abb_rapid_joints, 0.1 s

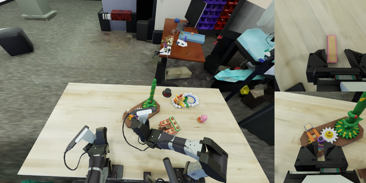R joints 62 91 55 -4 39 27, 314 74 127, 84 23 -50, 26 -96 0, 16. L joints 9 39 15 -32 -35 -43, 170 383 40, 36 64 -69, 89 -46 3, 60. Camera -58 76 865, 63 1 -78, 4 -100 2
T_ROB_R: MoveAbsJ [61.5,91.3,55.1,-3.6,38.8,27.4], vmax, fine, tool0;
T_ROB_R: g_MoveTo 15.5;
T_ROB_L: MoveAbsJ [8.8,38.9,14.5,-31.8,-34.9,-43.0], vmax, fine, tool0;
T_ROB_L: g_MoveTo 60.4;

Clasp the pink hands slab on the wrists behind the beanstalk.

T_ROB_R: g_MoveTo 11.7;
T_ROB_L: MoveAbsJ [11.6,41.1,13.2,-27.3,-32.0,-39.3], vmax, fine, tool0;
T_ROB_L: g_MoveTo 61.4;
